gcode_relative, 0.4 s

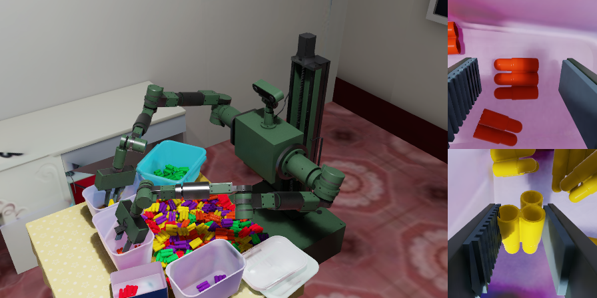R 766 -153 91, 31 -5 -95, -95 -11 -30, 28. L 814 69 66, 36 -18 -92, 1 -98 20, 54. Base. Camera 1169 1267 1306, -46 -68 -56, -83 56 0

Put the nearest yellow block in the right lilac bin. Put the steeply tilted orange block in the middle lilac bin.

T1 G91 G1 X7.3 Y0.2 Z-17.7 A-1.0 B-0.4 C-0.2 S13.7
T2 G91 G1 X0.0 Y0.0 Z0.0 A0.0 B0.0 C0.0 S53.3
